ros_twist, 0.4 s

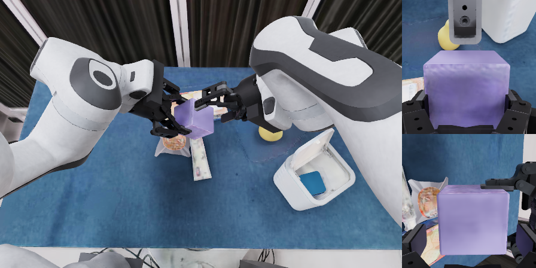R 401 15 260, -8 70 -71, -6 70 71, 85. L 395 75 237, 6 -70 -71, -100 -9 0, 60. Camera 110 11 853, 37 4 -93, 10 -100 0

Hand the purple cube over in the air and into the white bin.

right_twist: {linear: {x: -0.002, y: 0.026, z: -0.032}, angular: {x: 0.00, y: 0.00, z: 0.00}}
right_gripper: {position: 0.085}
left_twist: {linear: {x: 0.000, y: 0.000, z: 0.000}, angular: {x: 0.00, y: 0.00, z: 0.00}}
left_gripper: {position: 0.046}
